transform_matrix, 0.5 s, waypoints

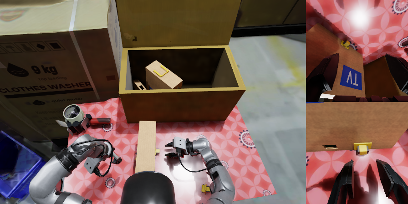R 298 -61 35, 4 87 -48, 100 -5 0, 38. L 248 167 143, 19 -20 -96, 70 71 -1, 79. Camera 3 0 899, 55 1 -83, 0 -100 0
right matrix: 0.028 0.999 0.043 0.298 0.484 -0.051 0.874 -0.061 0.875 -0.004 -0.485 0.035; gripper: 0.038
left matrix: -0.684 0.704 0.191 0.248 0.676 0.711 -0.196 0.167 -0.274 -0.005 -0.962 0.143; gripper: 0.079

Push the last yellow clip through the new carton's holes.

right matrix: 0.112 0.984 0.137 0.181 0.595 -0.177 0.784 -0.223 0.796 -0.007 -0.606 0.056; gripper: 0.039
left matrix: -0.685 0.703 0.190 0.249 0.676 0.711 -0.196 0.167 -0.273 -0.005 -0.962 0.143; gripper: 0.080
